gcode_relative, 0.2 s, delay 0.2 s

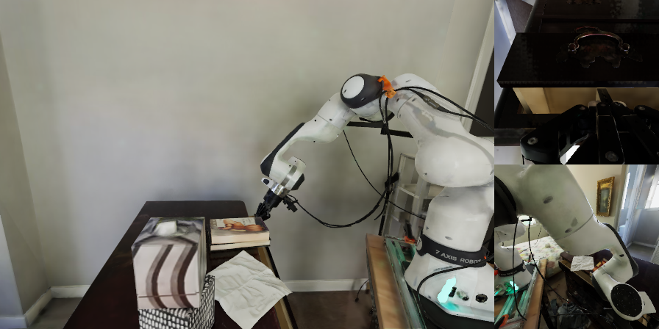R 585 -270 -36, 45 26 -85, -49 87 1, 0. Camera 282 672 507, 34 -90 -26, -93 -37 5

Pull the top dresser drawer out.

G91 G1 X2.9 Y1.6 Z-5.0
